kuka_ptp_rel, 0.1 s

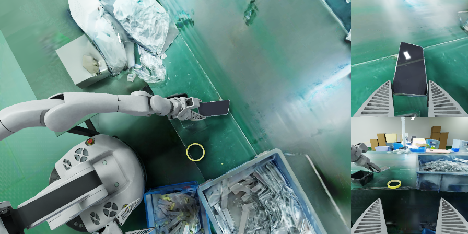R joints -127 4 8 -163 5 -17 6, 339 -260 170, 93 0 -38, -1 -100 -1, 119. L joints -40 0 142 -37 -140 20 3, 796 10 54, 60 -25 -76, -35 -94 4, 73. Camera 570 -110 1247, 8 13 -99, 86 -51 1

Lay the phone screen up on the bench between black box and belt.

L: PTP_REL {A1 0.58, A2 -0.36, A3 0.08, A4 1.08, A5 0.11, A6 0.21, A7 -0.37}
L: GRIP(32.5)
